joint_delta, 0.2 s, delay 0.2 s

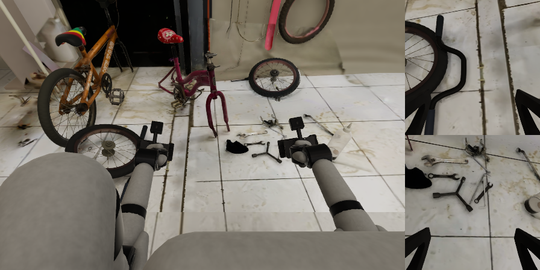R joints 5 15 -1 -97 0 39 0, 593 -279 305, 74 -13 -65, 2 -97 22, 89. L joints 6 13 0 -98 0 40 0, 588 270 299, 74 11 -67, -2 -98 -19, 89. Torso joints 200. Base. Camera 65 62 923, 69 3 -73, 1 -100 -3

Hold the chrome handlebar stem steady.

B520503500
